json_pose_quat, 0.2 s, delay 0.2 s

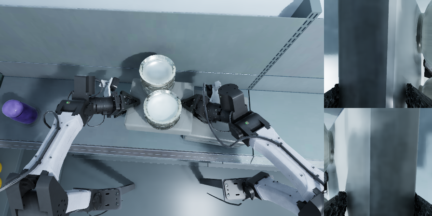R 305 -76 182, 40 72 -57, -19 -54 -82, 65. L 329 120 181, 14 -84 -52, 2 -52 85, 63. Camera 73 28 898, 31 -2 -95, -7 -100 -1
{"right": {"position": [0.305, -0.076, 0.182], "rotation": [0.445, -0.866, 0.183, -0.139], "gripper": 0.065}, "left": {"position": [0.329, 0.120, 0.181], "rotation": [0.488, 0.870, 0.043, 0.057], "gripper": 0.063}}

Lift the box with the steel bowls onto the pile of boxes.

{"right": {"position": [0.299, -0.129, 0.210], "rotation": [0.454, -0.855, 0.142, -0.206], "gripper": 0.055}, "left": {"position": [0.331, 0.067, 0.213], "rotation": [0.497, 0.857, -0.004, 0.132], "gripper": 0.052}}
